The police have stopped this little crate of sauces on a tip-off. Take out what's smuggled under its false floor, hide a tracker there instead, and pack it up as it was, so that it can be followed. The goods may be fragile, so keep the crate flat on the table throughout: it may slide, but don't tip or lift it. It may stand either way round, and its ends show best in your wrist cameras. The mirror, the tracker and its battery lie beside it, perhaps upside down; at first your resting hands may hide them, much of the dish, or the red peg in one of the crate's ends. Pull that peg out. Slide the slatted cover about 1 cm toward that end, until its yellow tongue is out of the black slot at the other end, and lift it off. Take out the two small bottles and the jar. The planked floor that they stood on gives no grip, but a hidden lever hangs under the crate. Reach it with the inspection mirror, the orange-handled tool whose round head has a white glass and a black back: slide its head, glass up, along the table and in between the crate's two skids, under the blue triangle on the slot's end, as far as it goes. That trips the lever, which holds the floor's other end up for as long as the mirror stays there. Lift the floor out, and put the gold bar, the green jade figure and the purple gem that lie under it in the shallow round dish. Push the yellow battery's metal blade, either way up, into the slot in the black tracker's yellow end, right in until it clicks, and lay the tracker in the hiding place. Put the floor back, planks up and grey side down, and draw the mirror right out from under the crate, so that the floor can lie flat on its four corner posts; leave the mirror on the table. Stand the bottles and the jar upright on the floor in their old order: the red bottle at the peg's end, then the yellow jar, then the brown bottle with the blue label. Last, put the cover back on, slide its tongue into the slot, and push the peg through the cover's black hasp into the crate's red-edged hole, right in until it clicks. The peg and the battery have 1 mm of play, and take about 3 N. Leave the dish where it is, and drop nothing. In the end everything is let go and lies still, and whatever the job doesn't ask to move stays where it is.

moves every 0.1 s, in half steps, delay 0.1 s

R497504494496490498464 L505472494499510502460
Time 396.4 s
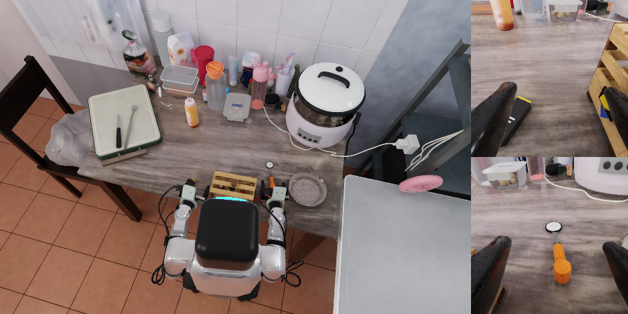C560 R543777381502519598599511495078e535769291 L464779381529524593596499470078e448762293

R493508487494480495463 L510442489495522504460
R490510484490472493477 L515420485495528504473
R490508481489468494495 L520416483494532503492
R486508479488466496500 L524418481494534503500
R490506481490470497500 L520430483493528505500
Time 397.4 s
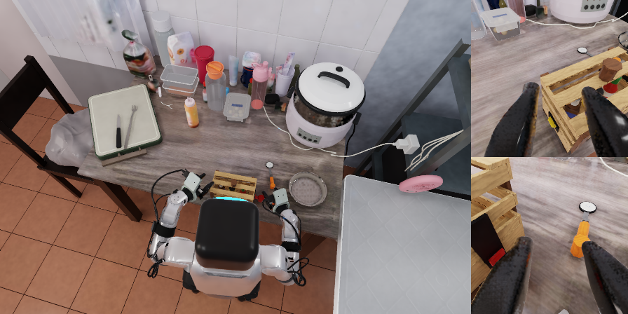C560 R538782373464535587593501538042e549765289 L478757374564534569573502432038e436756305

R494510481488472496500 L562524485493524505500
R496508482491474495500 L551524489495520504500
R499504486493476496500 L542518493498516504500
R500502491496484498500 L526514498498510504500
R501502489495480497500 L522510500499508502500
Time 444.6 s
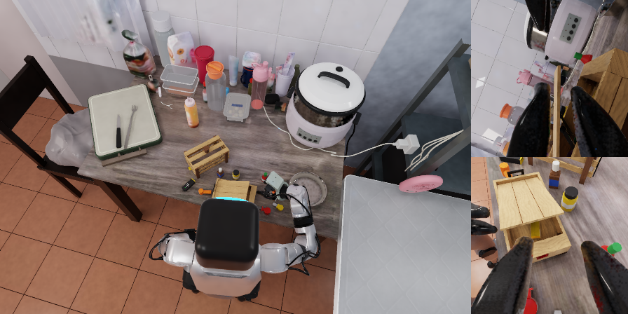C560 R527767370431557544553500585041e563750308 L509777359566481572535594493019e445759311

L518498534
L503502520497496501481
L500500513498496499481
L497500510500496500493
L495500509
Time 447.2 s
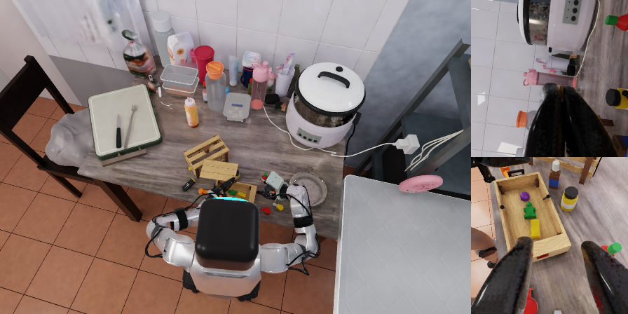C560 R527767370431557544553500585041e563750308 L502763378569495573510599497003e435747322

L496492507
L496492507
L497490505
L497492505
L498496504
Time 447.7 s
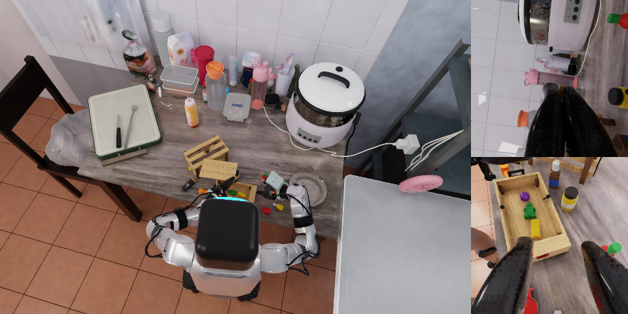C560 R527767370431557544553500585041e563750308 L501763378568495573510600498003e435747322

hold
hold
hold
R486520501492496489490 L471498512501494503497
R470542502486492479490 L444494525501488507497
R465548502485492476494 L439494526501486507497
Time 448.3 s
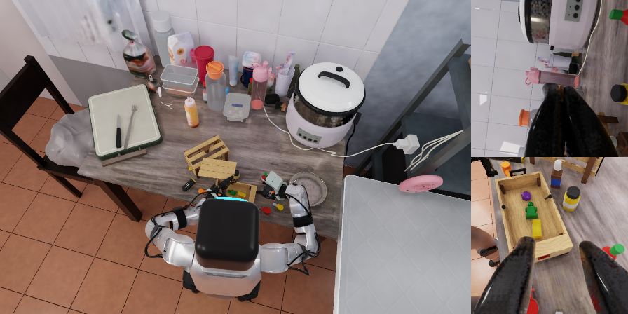C560 R526768370431560541551500586035e562750309 L498762380567495574508600499003e434746322

R464558499483494473500 L441506526499488506497
R461560502484494471500 L439520526499488506497
R463554501484494474500 L440524527501488507497
R476544499486496479500 L442534528501488507497
R484534501490496484500 L443544531501488507497
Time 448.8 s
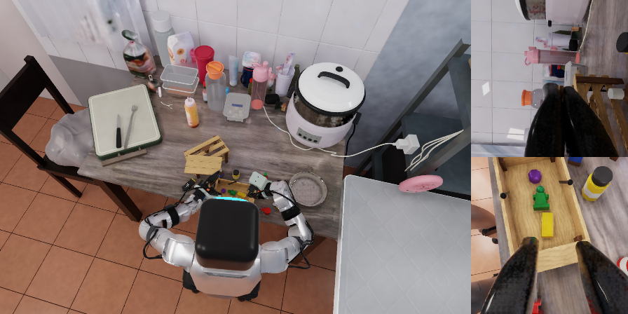C560 R517778370441575530546501589032e558749317 L485764386560498580502600500003e431743321

R488522501495498488500 L453540525499490506497
R487520502497498489500 L473536529498496504497
R487518502495498488500 L486532535
R485516503497496489500 L493530526
R489516503497498489500 L490526511
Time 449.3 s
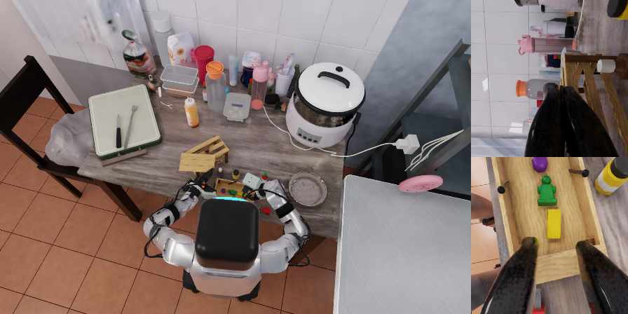C560 R514783370447581525544501590032e555749320 L479771393557499582500600501003e434744323

R489512503497498492500 L493516501
R491510504498498495500 L497510501
R494506503498500495500 L498506499499498502514
R495504504 L500504500500498500514
R495500504 L501504498500500500511
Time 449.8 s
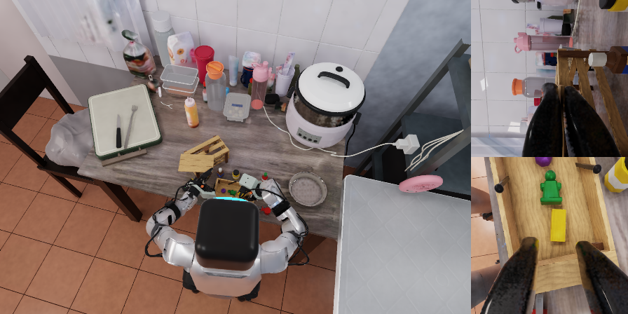C560 R513786370450584522543502590032e553749322 L478773394557500582500600501010e435745324

R497500505 L498506499
R497498505 L490504485
R497498505 L484500476
L482496470
L488494476
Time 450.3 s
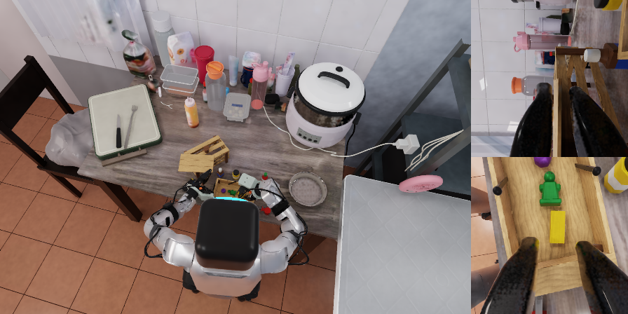C560 R512786370451584522544501590032e553748323 L476774391557501582499600500016e433745322

L490494481
L490494484
L490496485
L491496486
L491496486
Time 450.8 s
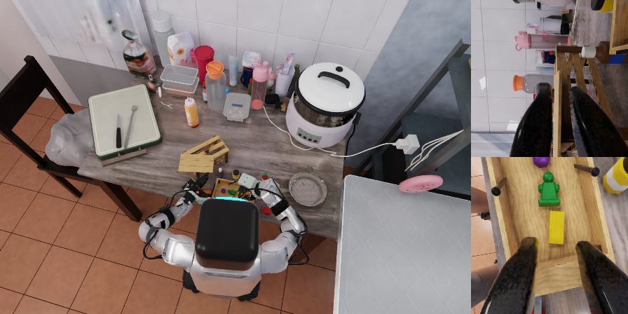C560 R512786371452585522544501590032e552748323 L474774387557500582500600500016e430744320

L492496489
L495496493
L497498496
hold
hold
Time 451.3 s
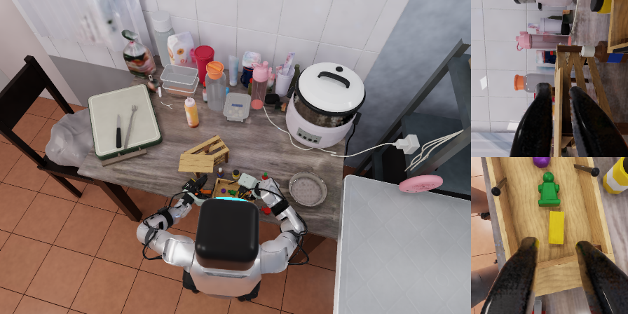C560 R512786371452585522544501590032e552748323 L473773385557500582500600500016e429743318

hold
R486524506
R472548515
R475550514
R489540508
R499520502
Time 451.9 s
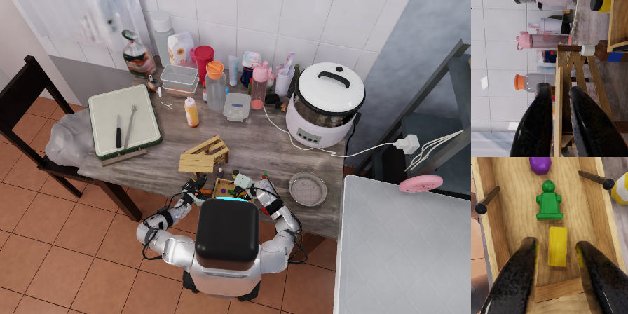C560 R508791373451584523543501590032e548751324 L473773385557500582500600500016e429743318

R499510497
R502506496498500499476
R499506497498500499476
R499506497498500499488
R500506496498500499492
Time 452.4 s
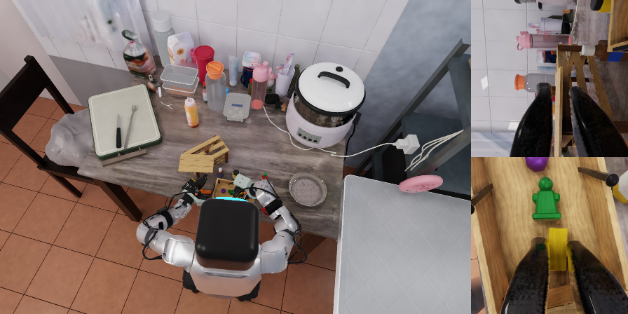C560 R508793373451584523543500590016e547751324 L473773385557500582500600500016e429743318

R500506496498500499492
R500506496498500499492
R502480496
R503454495
R504434493
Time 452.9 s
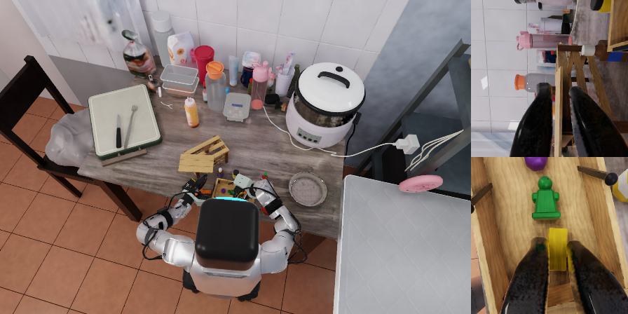C560 R508792373452585523544500590016e547750324 L473773385557500582500600500016e429743318

R503426495
R501450494
R497474496
R495490497
R498492499
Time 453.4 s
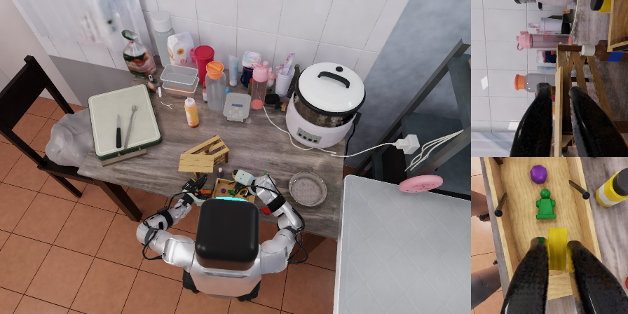C560 R510782373454586523544500590016e550746326 L473773385557500582500600500016e429743318

R497492501
R497492501
R499494502
R500496500
hold
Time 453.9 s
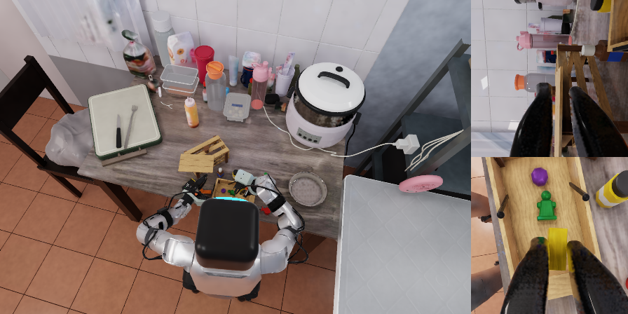C560 R509782373453585523544500590016e550746326 L473773385557500582500600500016e429743318

hold
hold
hold
R529500504502512501490 L494498499489496494523
R559500508505524503490 L488498498481492490523
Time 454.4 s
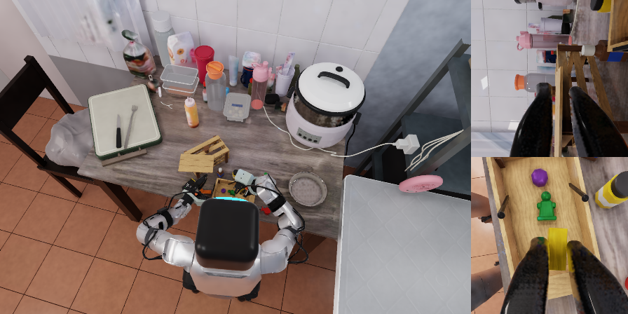C560 R510781373453585523544500590016e551746326 L473773385557500582500600500021e428743318

R573500511505528503490 L483498498476490485513
R575498512507530504490 L485498499475490482500
R577498513507530504490 L482498500474490482500
R572498513507528504490 L487498500474492482500
R574496514507528504490 L488500498474492482500
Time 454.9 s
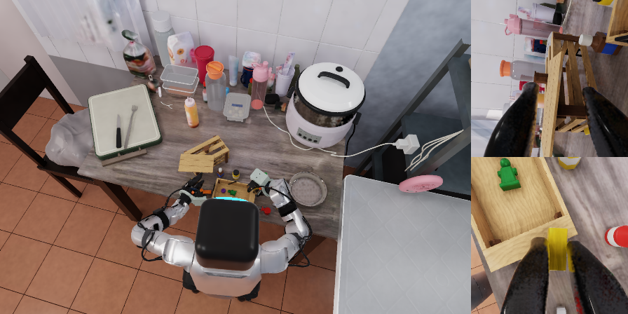C560 R526782375457583535562499578016e557748320 L468773385551510586509598484038e425740316

R578498514507532504490 L486504497473492483500
R579502512507532504490 L486506497474492484500
R579500512507532504490 L486506497474492482500
R584500512507532504490 L486508497472492481500
R580500511505530503490 L484508496475492482500
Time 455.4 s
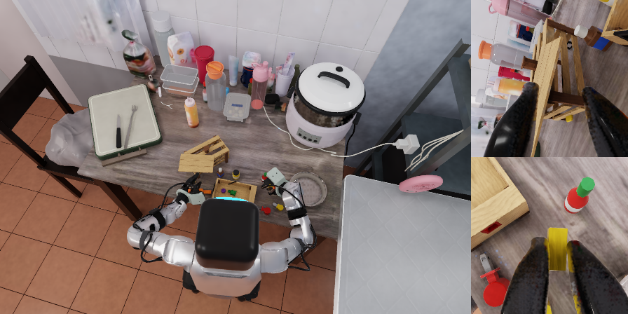C560 R541781377464580548578497562016e560749314 L465774384547521586521592466038e423737314

R580502511505530503490 L486510497475490482500
R585504511505532503490 L484512496474490482500
R582504507504532502490 L485510499474492484500
R584506508505534503490 L483510498474490482500
R586508509505536503490 L481512497470490480500
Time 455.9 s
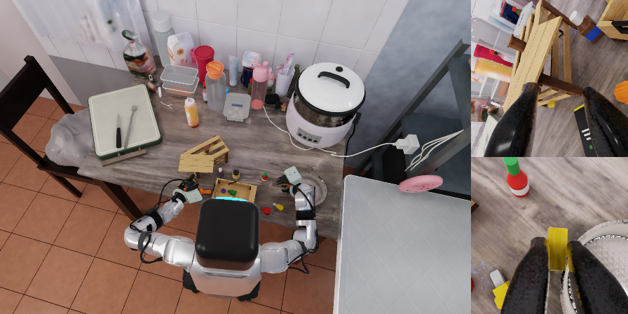C560 R558781380474577559590497543016e562749312 L461777383544532584534581451038e421735313

R571510506504530502490 L483510498475490482500
R566518508503532504490 L483512498474490482500
R566520512506538505490 L477518497467488481500
R562532515506544505490 L470520498462486478500
R553538515507546504490 L470520498461484475500
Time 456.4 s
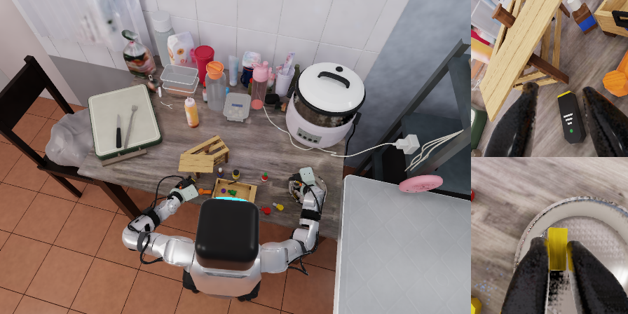C560 R573784383488573567598500517016e561749313 L457781382543545578547563438038e420734312

R537552511504536502490 L471518499463484476500
R529562506503526499490 L471518499463484476500
R519548503502514496490 L469518499463484476500
R511532501500504496490 L469518499463484476500
R507512499500500496514 L469518499463484476500
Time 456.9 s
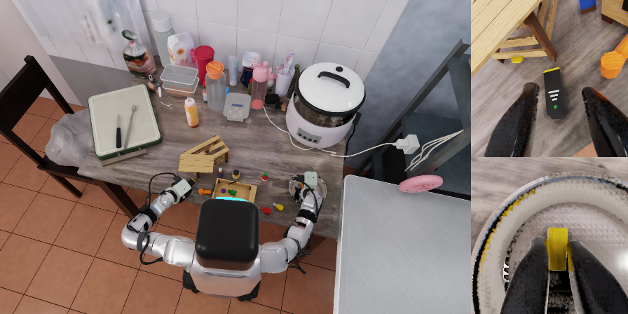C560 R578794385501571571600504496016e557752315 L451786381544559568562534430038e420733313

R503508499498498495509 L471518499463484476500
R501504498498498495506 L474518498465484477500
R500506496 L476516499466486478500
R499488493 L482510500479490484500
R499472488 L488504501489492492500
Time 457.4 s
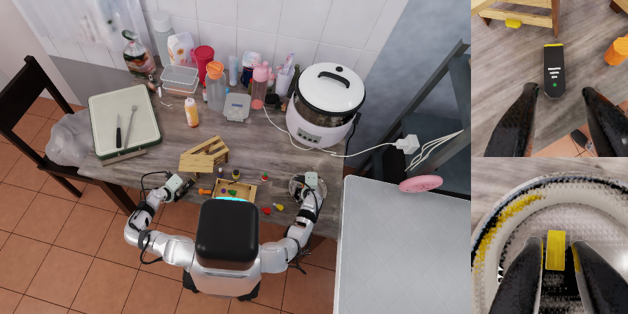C560 R579794385501570571600503495025e557752315 L446790380548568555572506431038e421733315

R500464487 L495500502496496495500
R502466488
R498474490 L498498504
R497480492 L498496504
R500484491 L500496504499498497500
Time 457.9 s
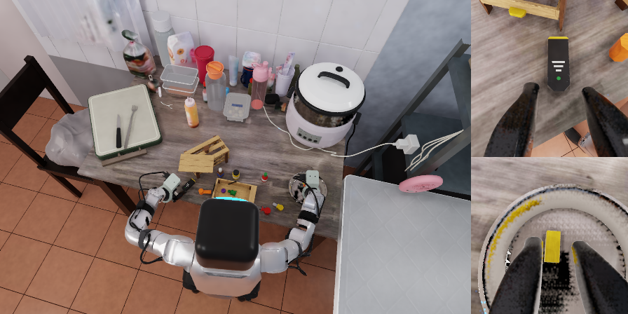C560 R579787383503571571600501496025e558752313 L445791379548569554574502432038e422734316

R500486491 L501498503
R500486491
R500486491
R502490492
R501496494
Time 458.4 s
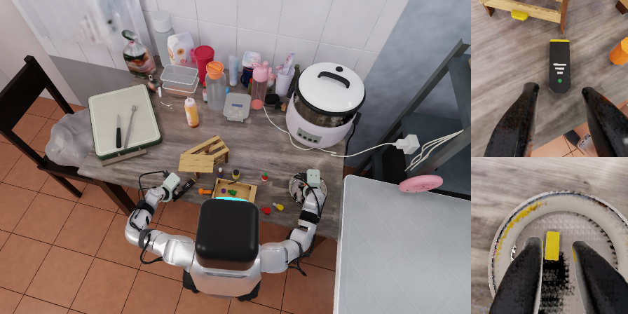C560 R579784383503571571600501496025e559752313 L445790380548569554574501433038e422734316

R500500496
hold
R502502496
R502502496
R501504498
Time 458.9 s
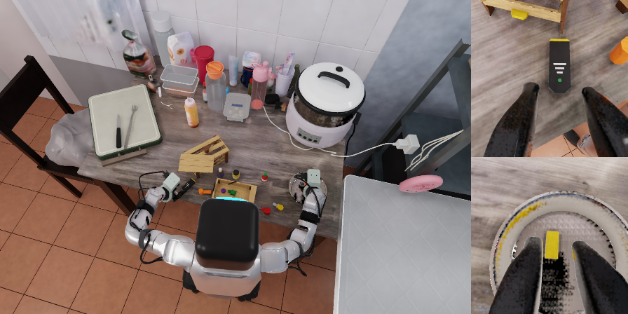C560 R579783382503571571600501495025e559751312 L445791380548569554574501433038e422734316

hold
hold
hold
hold
hold
hold
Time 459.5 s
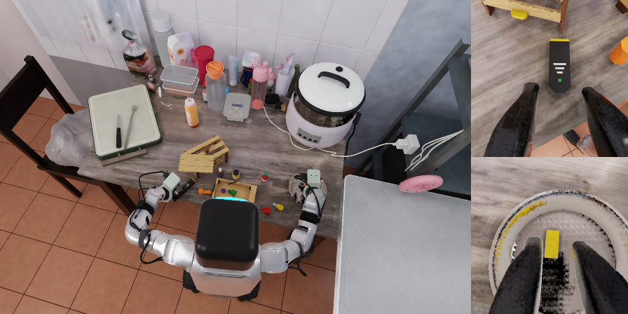C560 R579783382503571570600501496025e559751312 L445791380548569554574501433038e422734316

hold
R471498496498486499512
R440496493496472498512
R439494495498474499507
R431492498499472497500
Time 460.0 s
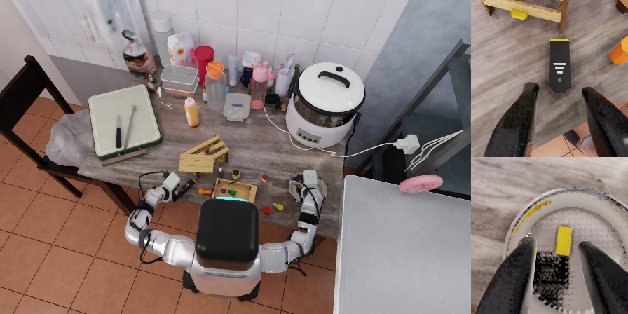C560 R574784381497572569600500505036e560752311 L445791380548569554574501433038e422734316

R423494496498468499500
R432496496498470499500
R430496495498470499500
R427496493496468498500
R436496493498472499500
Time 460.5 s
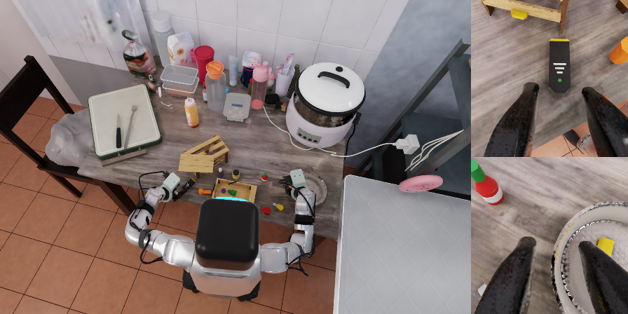C560 R560783380483573566596499526036e559753310 L445791380548569554574501433038e422734316

R434496492496472498500
R426492495499468497500
R436494493498472499500
R433494494498472499500
R427494493498468499500
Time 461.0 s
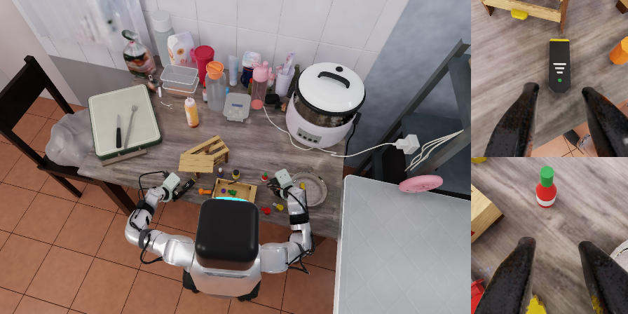C560 R545782378470575559588498547036e559752311 L445791380548569554574501433038e422734316

R437494496498474499500
R431496493498472499500
R422496493498468499500
R431496493497472501500
R431500493497470501500
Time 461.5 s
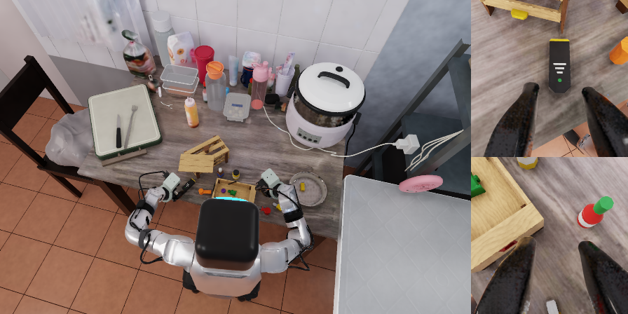C560 R531781377459577550576498565036e558751314 L445791380548569554574501433038e422734316

R424502494497468501500
R432504496497472501500
R435510495498474499500
R437512496498474499500
R434510497500472500500
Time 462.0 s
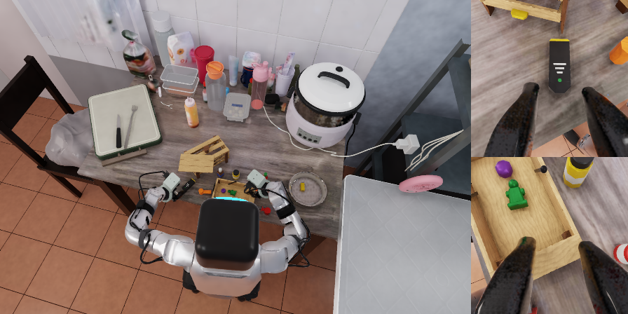C560 R517783375450578538560500580036e555750319 L445791380548569554574501433038e422734316

R462506500500484500500
R470506502501488498500
R470504502501488498500
R465504502502486501500
R473502504502488501500
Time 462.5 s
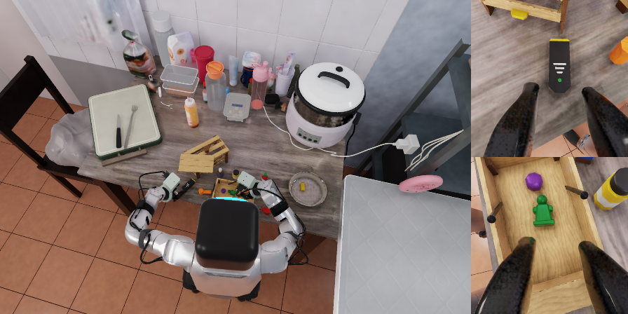C560 R508785373445579529548501588036e551750322 L445791380548569554574501433038e422734316

R477500506502492501500
R478498507503492499500
R479500505503494499500
R479498505503492499500
R479498505502494501500
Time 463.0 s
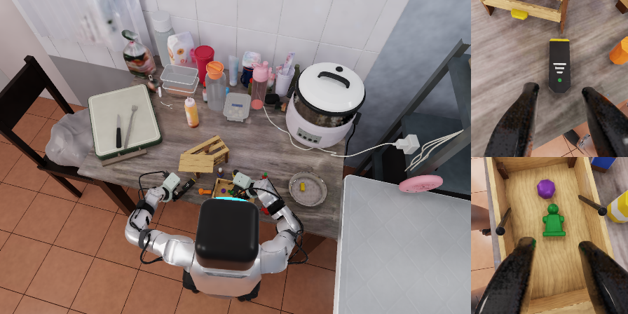C560 R504786373444579525542502591036e549750324 L445791380548569554574501433038e422734316

R486496506
R490496506
R494492508
R495492506
R495492506
R495492506
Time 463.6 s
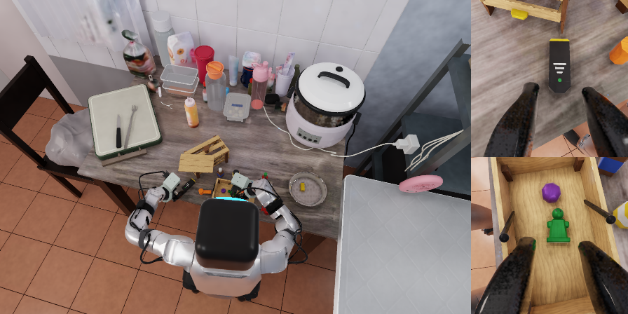C560 R502787373443579523540502592036e548750325 L445791380548569554574501433038e422734316

R495492506
R497494505
R498496504
hold
hold
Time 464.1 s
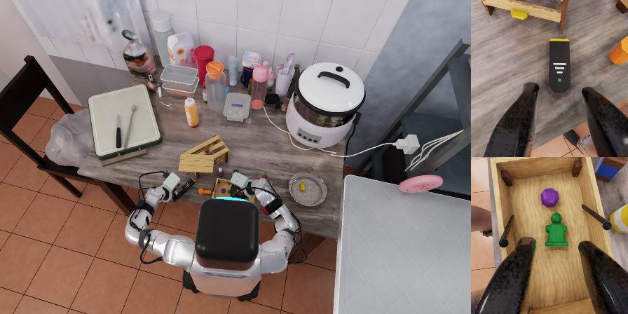C560 R502786373443579524540501592036e547750325 L445791380548569554574501433038e422734316

hold
R486522509
R470544518
R473546517
R485538510
R497520505
R497510501
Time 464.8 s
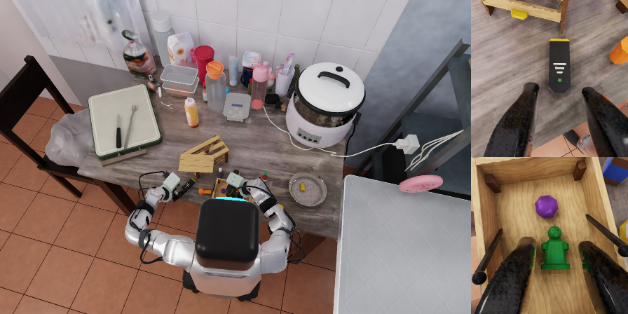C560 R497792376443578524541501591036e542751326 L445791380548569554574501433038e422734316

R498506499501498498477
R498506499501498498477
R499504497501498498487
R499504497498498499491
R499504497498498499491
